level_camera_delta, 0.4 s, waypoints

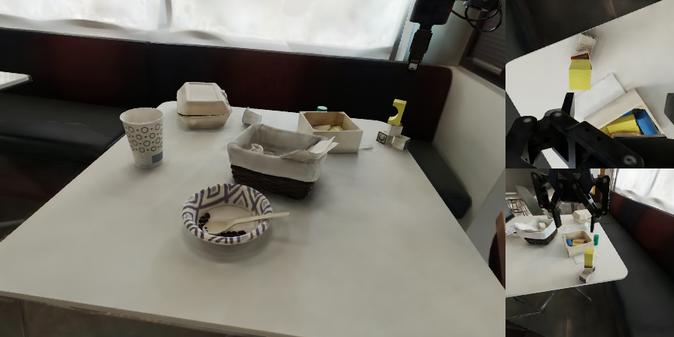R 382 163 713, 0 100 -1, -48 -1 -88, 88. Camera 358, 3 52 85, 100 -5 0

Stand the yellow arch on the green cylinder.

R517530540501499500500
